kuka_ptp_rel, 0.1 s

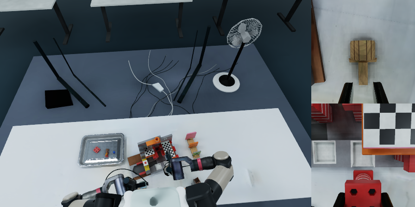R joints -65 -58 78 -129 -34 76 -10, 260 -128 87, 25 6 -97, 26 -96 0, 40. L joints -23 56 -52 -135 31 72 98, 150 127 54, 5 -26 -96, -98 -17 0, 26. Camera -96 -14 1426, 57 -3 -82, -8 -100 -2

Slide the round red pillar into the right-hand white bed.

R: PTP_REL {A1 -0.06, A2 0.03, A3 -0.03, A4 0.14, A5 -0.09, A6 -0.01, A7 -0.06}
R: GRIP(0.0)
L: GRIP(27.2)
